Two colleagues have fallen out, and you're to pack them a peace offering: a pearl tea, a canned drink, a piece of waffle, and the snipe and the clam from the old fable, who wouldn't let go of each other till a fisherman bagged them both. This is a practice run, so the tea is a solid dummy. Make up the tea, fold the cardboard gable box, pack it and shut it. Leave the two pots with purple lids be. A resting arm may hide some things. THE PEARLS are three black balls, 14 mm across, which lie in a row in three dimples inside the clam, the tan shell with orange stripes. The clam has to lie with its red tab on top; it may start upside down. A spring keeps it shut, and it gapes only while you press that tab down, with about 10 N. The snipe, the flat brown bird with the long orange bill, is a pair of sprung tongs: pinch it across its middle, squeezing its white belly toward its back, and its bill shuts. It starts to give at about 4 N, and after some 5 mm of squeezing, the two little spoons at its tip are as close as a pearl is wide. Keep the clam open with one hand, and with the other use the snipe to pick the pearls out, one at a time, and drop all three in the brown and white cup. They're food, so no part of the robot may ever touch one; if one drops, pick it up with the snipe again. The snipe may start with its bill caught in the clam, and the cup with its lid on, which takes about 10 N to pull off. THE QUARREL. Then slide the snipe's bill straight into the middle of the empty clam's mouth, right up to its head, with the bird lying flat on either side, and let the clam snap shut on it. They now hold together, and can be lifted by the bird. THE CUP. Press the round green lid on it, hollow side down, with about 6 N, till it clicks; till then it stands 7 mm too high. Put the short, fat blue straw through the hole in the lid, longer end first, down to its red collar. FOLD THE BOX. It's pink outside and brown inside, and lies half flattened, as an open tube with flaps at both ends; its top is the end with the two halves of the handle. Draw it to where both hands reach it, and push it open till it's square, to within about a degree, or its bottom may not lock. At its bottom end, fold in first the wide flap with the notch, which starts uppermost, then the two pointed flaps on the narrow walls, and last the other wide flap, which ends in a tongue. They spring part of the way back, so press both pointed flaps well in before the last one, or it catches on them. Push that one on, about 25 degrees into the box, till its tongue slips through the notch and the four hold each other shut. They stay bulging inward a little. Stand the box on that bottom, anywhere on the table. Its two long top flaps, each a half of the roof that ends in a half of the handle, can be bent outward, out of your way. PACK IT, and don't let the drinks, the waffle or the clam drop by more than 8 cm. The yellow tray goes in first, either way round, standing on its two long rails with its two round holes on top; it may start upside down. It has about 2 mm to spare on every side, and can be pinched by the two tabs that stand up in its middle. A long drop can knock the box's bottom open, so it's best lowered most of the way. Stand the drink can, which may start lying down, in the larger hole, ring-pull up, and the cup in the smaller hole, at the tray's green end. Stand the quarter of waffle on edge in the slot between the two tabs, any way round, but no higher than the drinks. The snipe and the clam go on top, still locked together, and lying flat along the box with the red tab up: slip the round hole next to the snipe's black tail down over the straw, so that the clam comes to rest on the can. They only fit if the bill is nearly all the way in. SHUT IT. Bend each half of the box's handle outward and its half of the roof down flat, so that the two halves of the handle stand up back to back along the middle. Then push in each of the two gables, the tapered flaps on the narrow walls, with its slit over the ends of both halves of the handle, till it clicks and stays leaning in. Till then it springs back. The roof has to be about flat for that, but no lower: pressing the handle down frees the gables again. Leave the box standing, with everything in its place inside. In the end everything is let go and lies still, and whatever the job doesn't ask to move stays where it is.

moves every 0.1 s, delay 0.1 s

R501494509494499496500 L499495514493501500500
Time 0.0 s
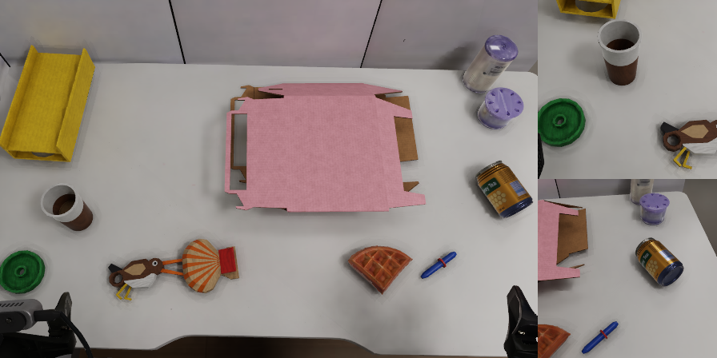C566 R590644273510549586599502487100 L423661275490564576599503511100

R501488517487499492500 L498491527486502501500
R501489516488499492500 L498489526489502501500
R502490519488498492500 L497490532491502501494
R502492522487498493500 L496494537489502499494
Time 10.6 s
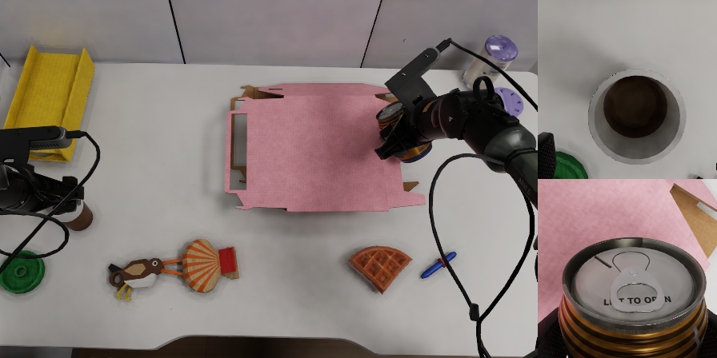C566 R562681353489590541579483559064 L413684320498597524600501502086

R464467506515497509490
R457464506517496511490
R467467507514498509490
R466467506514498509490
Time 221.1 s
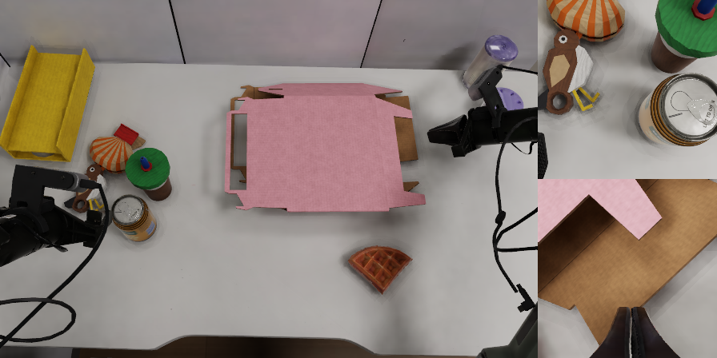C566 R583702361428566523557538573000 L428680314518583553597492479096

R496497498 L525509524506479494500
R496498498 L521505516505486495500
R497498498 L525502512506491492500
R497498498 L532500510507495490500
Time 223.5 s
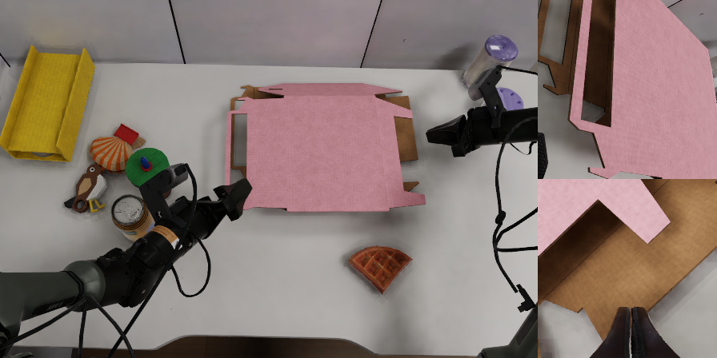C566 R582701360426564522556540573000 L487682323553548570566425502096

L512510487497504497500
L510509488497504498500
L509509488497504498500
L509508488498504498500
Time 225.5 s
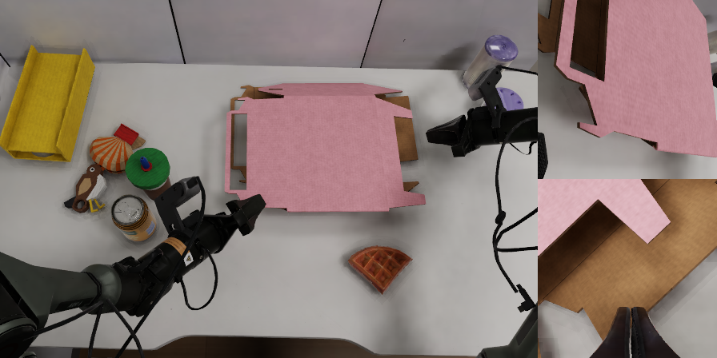C566 R582701360426564522556540573000 L493686318559549565562422502096

L507505506
L513510513
L519512520
L522510524
L523509525
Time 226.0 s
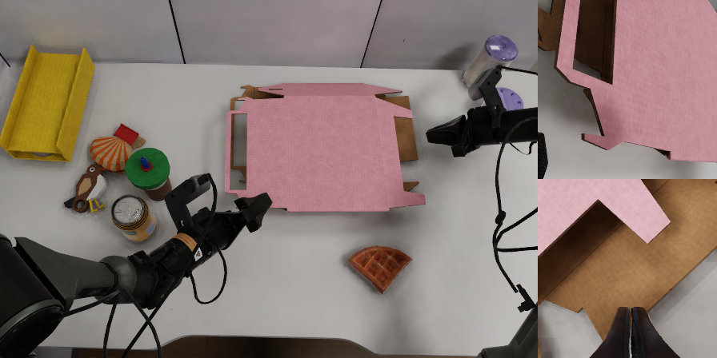C566 R582701360426564522556540573000 L496691321558550564564423503096

L522509525
L517502518501500498478
L512495511501500498478
L509491506500500498461
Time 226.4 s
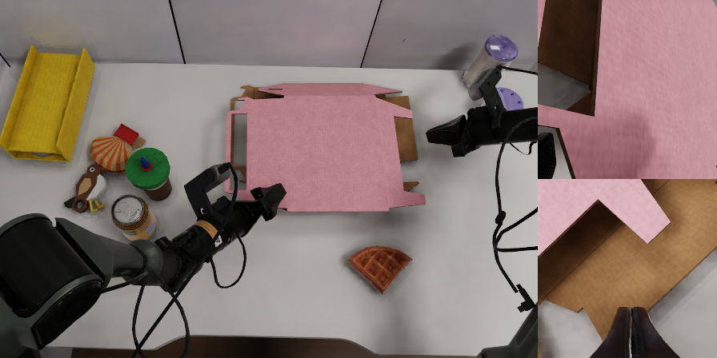C566 R582701360426564522556540573000 L503694327559549564563422502081

L508490503500500499471
L509489502500500499460
L510485503501500499471
L507485504501500499464
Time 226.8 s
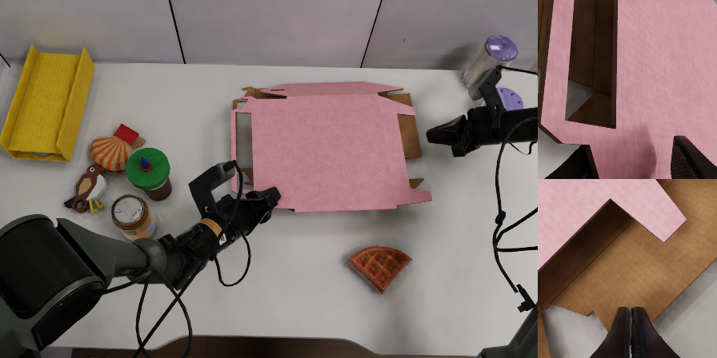C566 R582701360426564522556540573000 L504694327559550563563423502037

L505487504501499499477
L503490504501499499492
L501495503
L501495503
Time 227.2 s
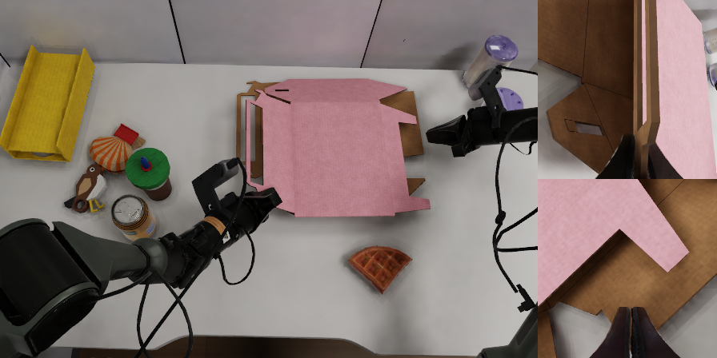C566 R582701360426564522556540573000 L506692327560549563563422502003

L501494503
L496495496500502499498
L492495489500505500498
L492495490500504499498
L492495488500505499498
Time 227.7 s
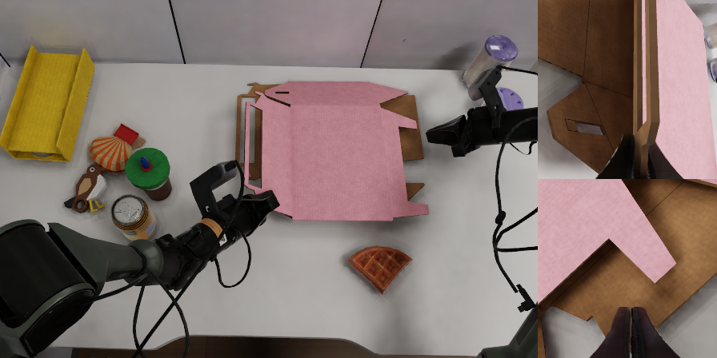C566 R582701360426564522556540573000 L505692326560550562563422501003

L492494489501504498498
L492494488501504498498
L495494492501503498498
L496493495501503498498
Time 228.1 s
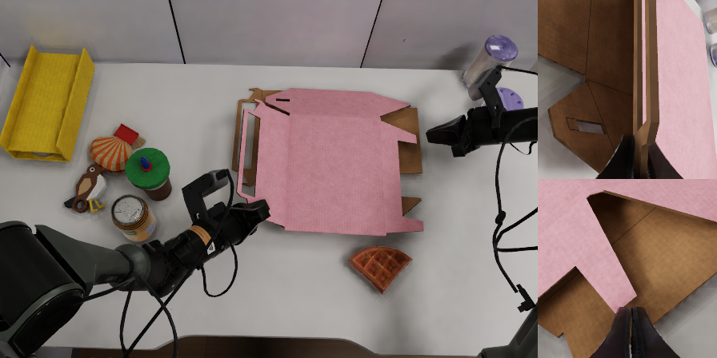C566 R582701360426564522556540573000 L502692322563550559563423498003

L496493495
L495493494501503498498
L495493494
L495493494500503499498
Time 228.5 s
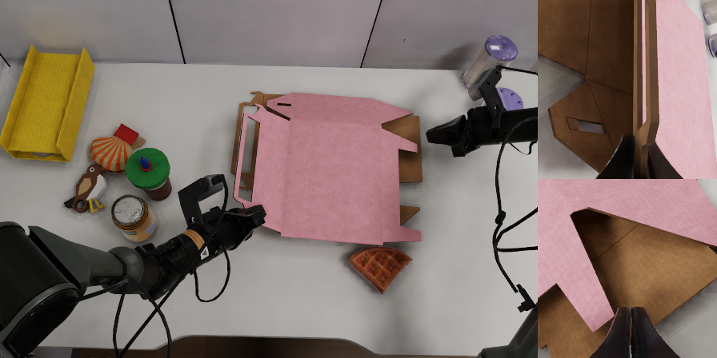C566 R582701360426564522556540573000 L500692319565550557563423496003

L496492495
L498493498
L499494500
L499495501
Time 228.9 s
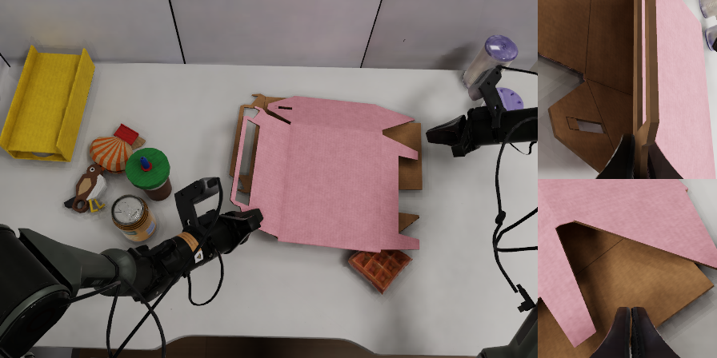C566 R582701360426564522556540573000 L499692317567550555563422494003

L499495501
L499495501
L499495501
L499495501
L499495501
L499495501
L499496501
L499497501
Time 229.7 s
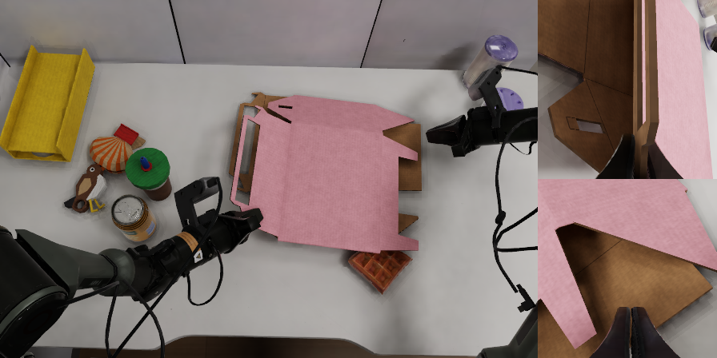C566 R582701360426564522556540573000 L499691317567550555562422494003

hold
hold
hold
R496508507500507500500 L499501501
R491515514500513500500 L498503501
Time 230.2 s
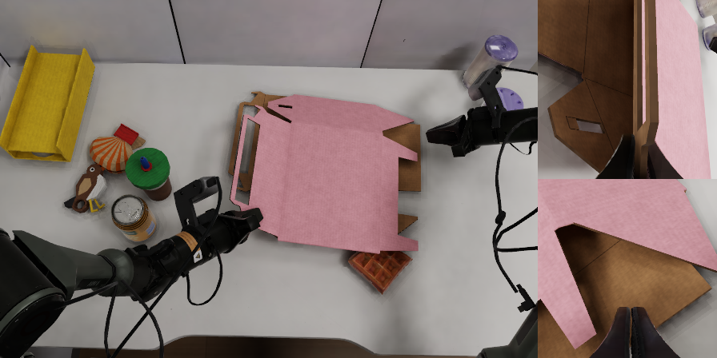C566 R582701360426564522556540572000 L499690317567550555562422494003

R493514515501513499500 L498503500
R493515515501511498500 L498505500
R495515513501508498500 L498506500501499499499
R497512510501506498500 L499506501
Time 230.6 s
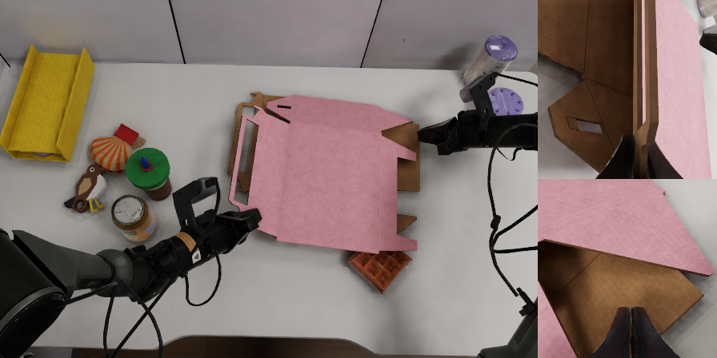C566 R579705363429563530564541565000 L499691317567550555562422494003

R497514506501503499500 L499505501
R498515503 L500504501
R498514502 L500503501
R499513502 L500503501
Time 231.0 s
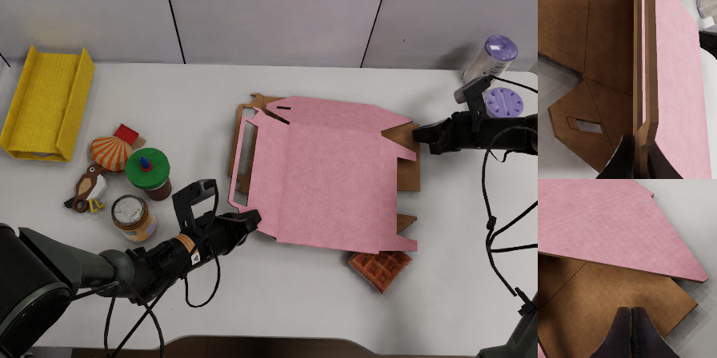C566 R578708365430563533567541562000 L499691317568549555562421494003

R500512502 L499503502
R501511502 L499503502
R501512502 L500503501
R501512502 L500503501
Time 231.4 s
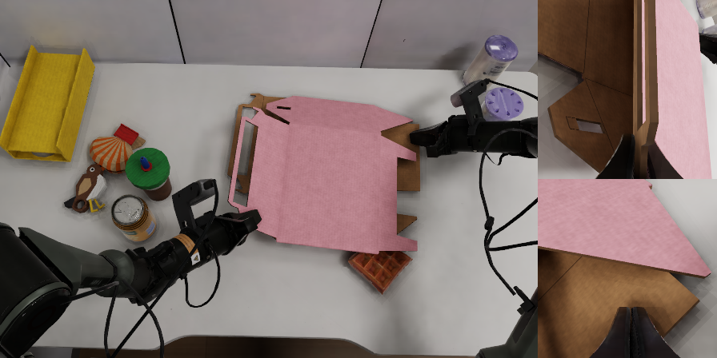C566 R577711365430563533566541562000 L499691317568549555562421494003

R502512502 L500503501
R502509502 L499503502
R502506502 L499503502
R502504503 L499502502
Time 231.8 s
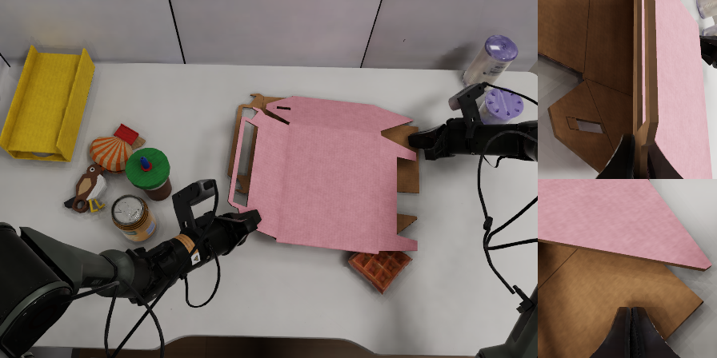C566 R577714365430563533566542562000 L499692317568549555562421494003

R502504503 L500502501
R502504503 L500502501
R502504503 L500502501
R502504503 L500502501
R502503503 L499502502
R501501502
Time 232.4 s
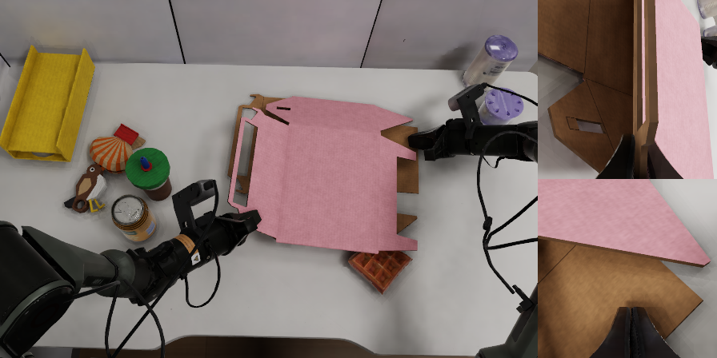C566 R577714365430563533567541562000 L498692317568549555562422494003

R501501502
R501501502
R501501502
R501501502
R501501502
R501501501
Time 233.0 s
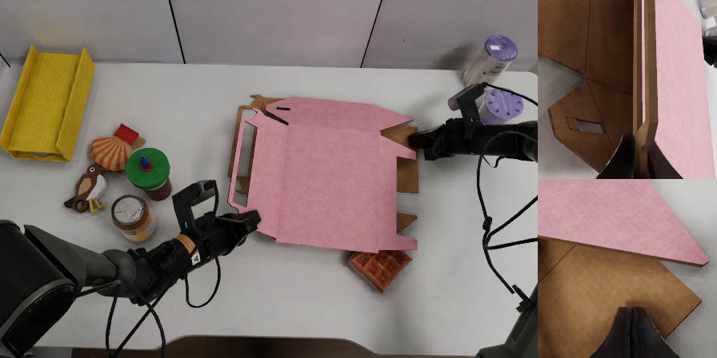C566 R577714365430564533567541562000 L498692317567549555562422494003

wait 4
R499501500
R498501500
R497501500
R495500500
R496503500
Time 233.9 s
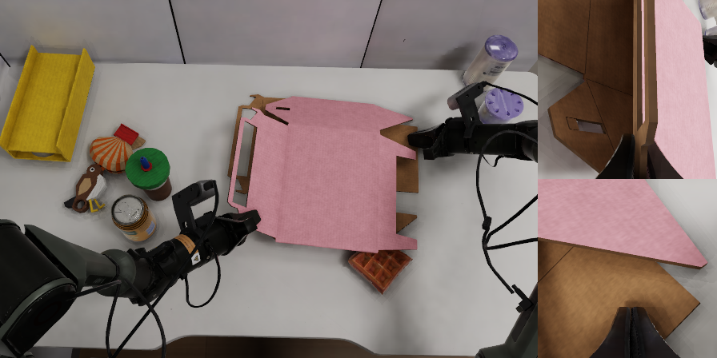C566 R577714366431564534567540562000 L498693317567549556562422494003

R497506499
R498508498
R499510498
R499510498 L501492504
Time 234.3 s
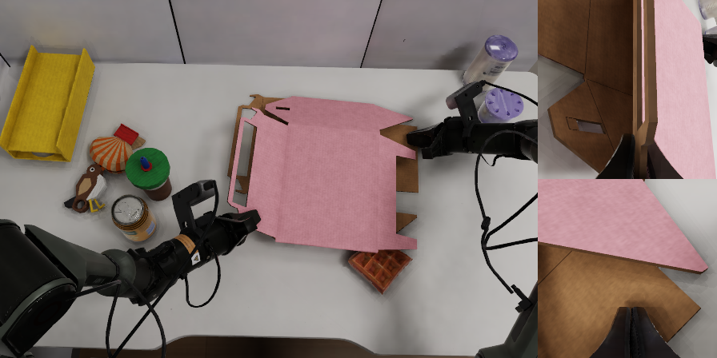C566 R577714366431563535567539563000 L498693317567549556562422494003

R499509497 L502485509
R499509497 L502480514
R500509496 L502476518
R499509495 L503480515
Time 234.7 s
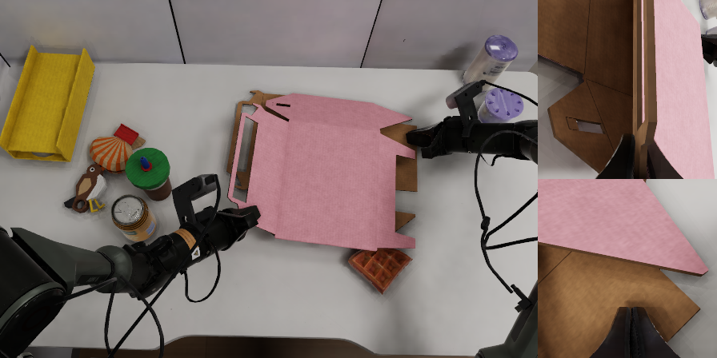C566 R577714367431563535567539563000 L498691318567550555563423493003

R499509495 L503481515499498497499
R499509494 L503481515499498497499
R499509494 L503481516499498497499
R498509493 L502484513499498497499
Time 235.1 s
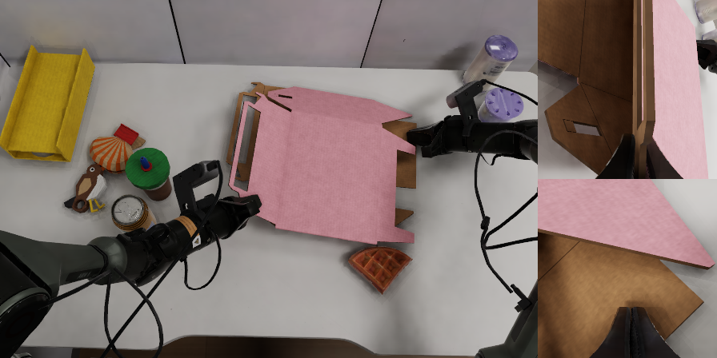C566 R577714368431563536568538563000 L499687322567551554564424492002

R498509493 L502486512499498497499
R498509493 L502487512499497497499
R498509493497499499500 L502487513499497497499
R498509492497499499500 L502486513499497497499
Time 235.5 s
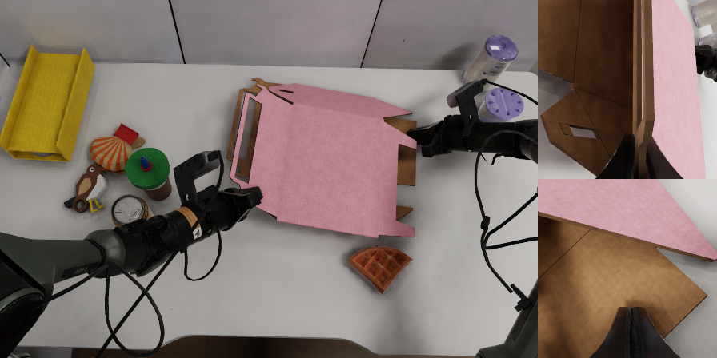C566 R577714368431563537568538562000 L499685325567550555564424492002

R498509492497499500500 L501486513499498497499
R497509491497498500500 L501487511499498497499
R497509491497498500500 L501489509499498497499
R497509491497498500500 L501491506499498498499
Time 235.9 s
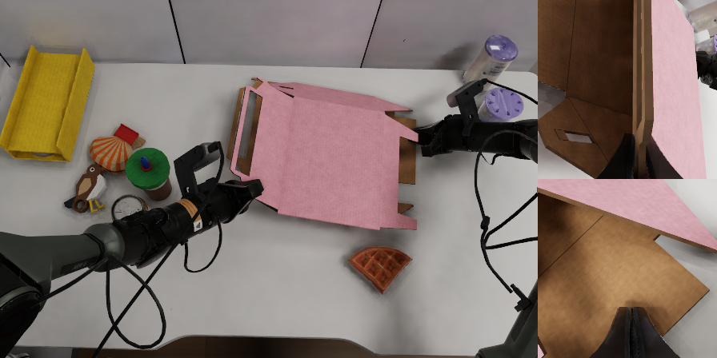C566 R577714368432563537568538562000 L499683327567550555564423492002

R497509491497498500500 L501492505499498498499
R497509491497498500500 L501492505499498498499
R497509492497499500500 L501492505499498498499
R497508492 L501492505499498497499
R497508493 L501493504499498497499
R498508493 L501493504499498498499
R498507493 L501493504499498497499
R497508493 L501493504499498497499
R497508493 L501493504499498498499
R498507493 L501493504499498498499
R498508493 L501493504499498497499
R497508493 L501493504499498497499
R497508493 L501493504499498497499
R498511493 L501493504499498498499
R498515492 L501493504499498498499
R498515493 L501493509499498498499
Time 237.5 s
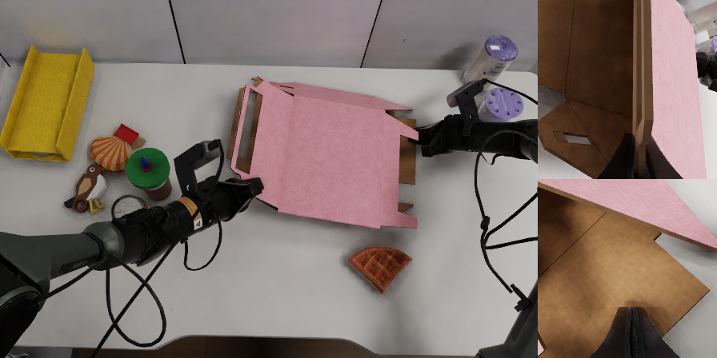C566 R577714368432563537568538563000 L500683328567550555564423492002

R497514493497499500500 L502493514499498498499
R497514492496500500500 L502494512499498498499
R498514492496500500500 L502497512
R498514492496500500500 L502499512
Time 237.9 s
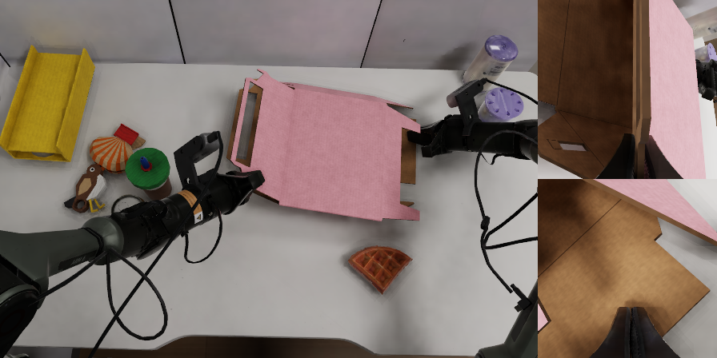C566 R577714368431563537568537563000 L500681330567549556562422492002

R498514492496500500500 L502501512
R498514492496500500500 L502502511
R497514492496500500500 L503503509
R497514492496500500500 L503505509
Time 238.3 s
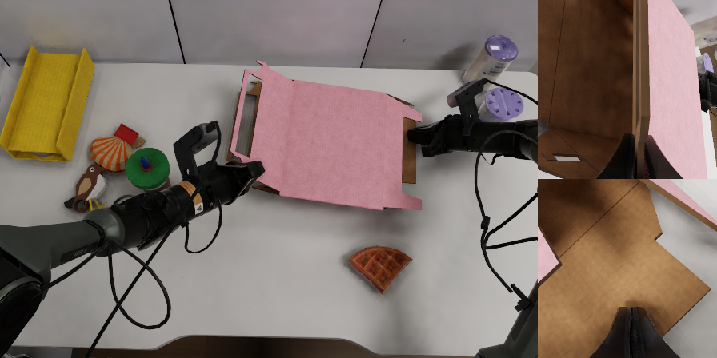C566 R577714368431563537568537563000 L500679334567547557561421493002

R497514492496499500500 L502505507
R497514492496499500500 L502506503
R497514492496499500500 L502506500
R497514492496499500500 L502507499
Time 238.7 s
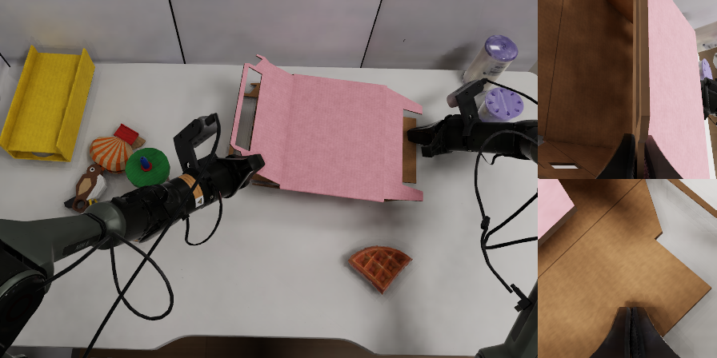C566 R577714368431563537568537563000 L500679337567547557561421493002

R497514492496499500500 L502507499
R497514492496499500500 L502506499
R497514492496499500500 L503506499
R497514492496499500500 L503507499
R497514492496499500500 L502507499
R497514492496499500500 L502506498
R497514492496499500500 L503506498
R497514492496499500500 L503507498
R497514492496499500500 L502507498
R497514492496499500500 L502507498
R497514492496499500500 L503507498
R497514492496499500500 L503506498
R497514492496499500500 L503504505
R497514492496499500500 L504501512
R497514492496499500500 L504499518
R497514492496499500500 L505500519
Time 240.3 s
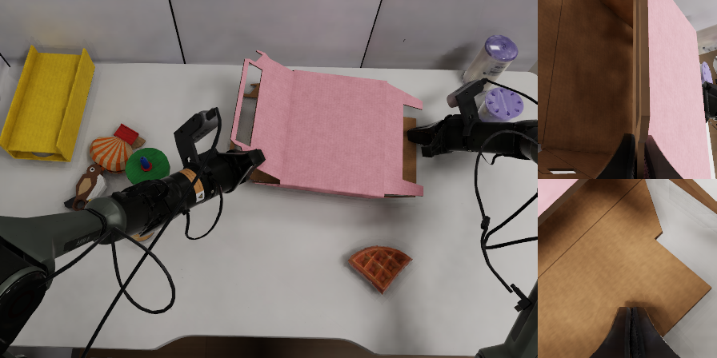C566 R577714368431563537568537563000 L500678340567547557561421493002

R497514492496499500500 L504502512
R497514492496499500500 L504503510
R497514492496499500500 L503504509
R497514492496499500500 L503505509
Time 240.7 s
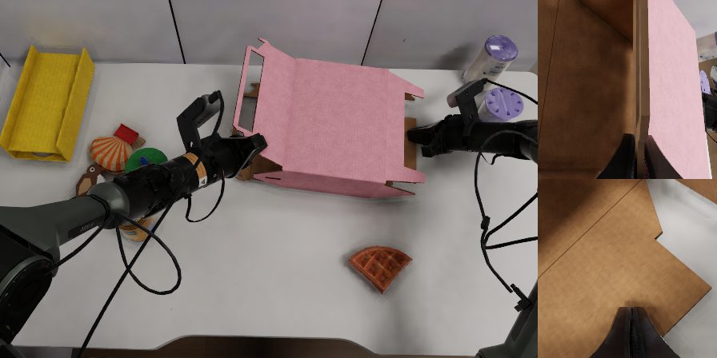C566 R577714368431563537568537563000 L501677344567547557561421493002

R497514492496499500500 L503505507
R497514492496499500500 L503506506
R497514492496499500500 L503506506
R497514492496499500500 L502506507
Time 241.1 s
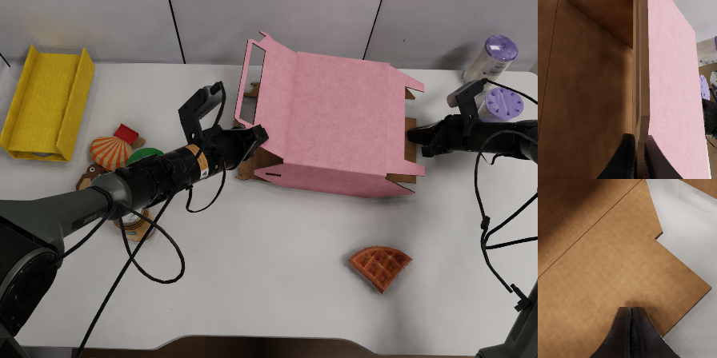C566 R577714368431563537568537563000 L501676348567547557561421493002

R497514492496499500500 L502506505
R497514492496499500500 L502507502
R497514492496499500500 L502507500
R497514492496499500500 L502507499
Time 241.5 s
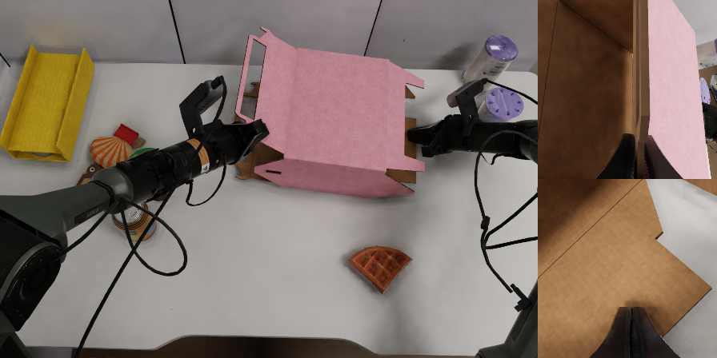C566 R577714368431563537568537563000 L502676350568547557561421493002

R497514492496499500500 L502507499
R497514492496499500500 L502507499
R497514492496499500500 L502507499
R497514492496499500500 L502507498
R497514492496499500500 L501506498
R498514492496499500500 L501506497
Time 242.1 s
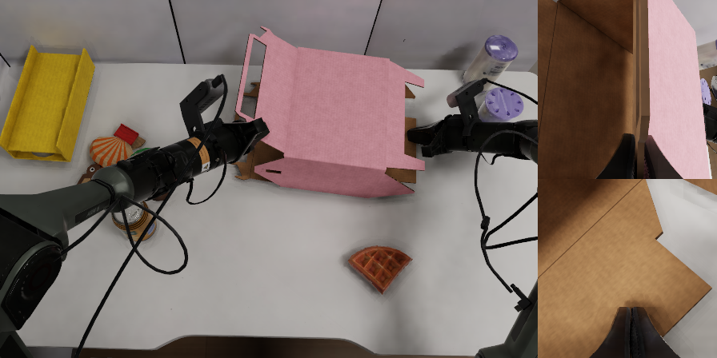C566 R577714368431563537568537563000 L502676351567547557561421493002

R497514492496499500500 L501506497
R497514492496499500500 L501506497
R497514492496499500500 L501506497
R497514492496499500500 L501506497
R497514492496499500500 L501506497
R497514492496499500500 L501506497
R504492493498500500500 L501506497
R510470495499500500500 L501506497
R505451493500499499500 L501505497
R498432495502498499500 L501503497
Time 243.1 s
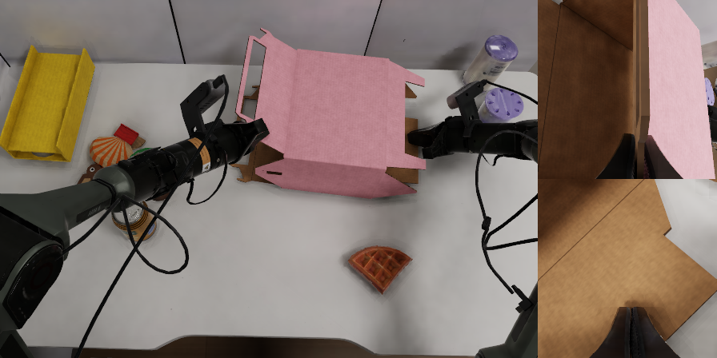C566 R578713366432564535568538563000 L502677350567548557561421494002

R487421495504498499500 L501502498
R479420492504497498500 L500502498
R467439491499495498500 L500502498
R460456494495494498500 L500502498
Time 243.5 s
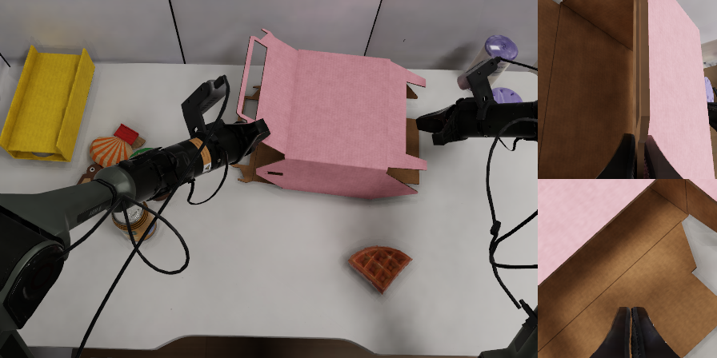C566 R575694364434567534568534565000 L502677350567548557561421494002

R467471497494496498500 L500502498
R474490502499498505500 L500502498
R474502504504499513500 L500502498
R468503505509498521500 L501502497
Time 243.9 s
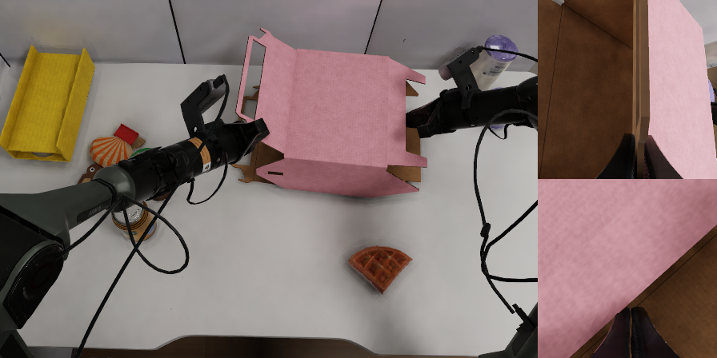C566 R568690362435571527567536565000 L502677351567548557561421494002

R465500505510498525500 L501502497
R488491501509498519500 L502502497
R510482497507498512500 L502502497
R528479494505498506500 L502502497
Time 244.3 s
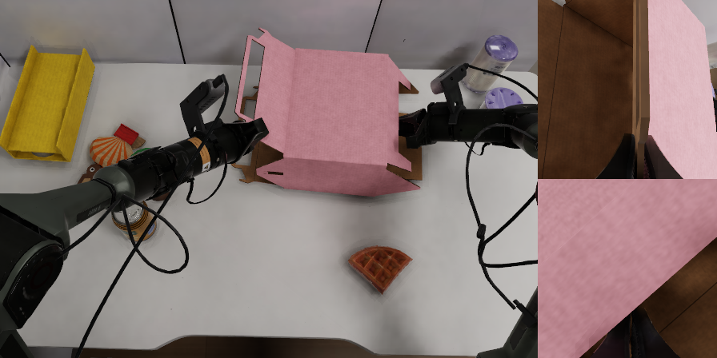C566 R562697363423556531560544568000 L501677351567548557562421495002

R524480496503499504500 L501502497
R514482485503497499500 L499501499
R503481473504495495500 L498502499
R497479462505493492500 L498502499
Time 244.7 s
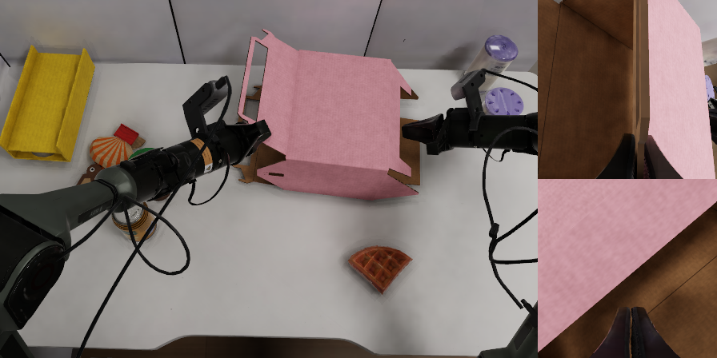C566 R568695358421554529556545569000 L502677350567548556562421494002

R497481459506493491500 L498502499
R497485460506493490500 L498502499
R497488461505493490500 L498502499
R499489475504496493500 L498501500
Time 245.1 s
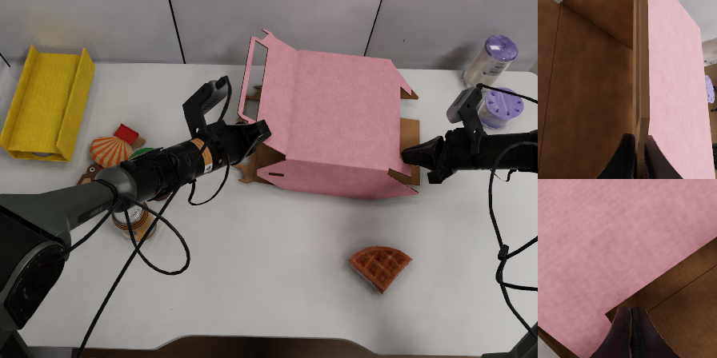C566 R566693343424561523554538575000 L502677350567548556562421494002

R499495476503495494500 L498502499
R498500473503494493500 L498501500
R497504466502493492500 L498501499
R498500477503495494500 L498501499
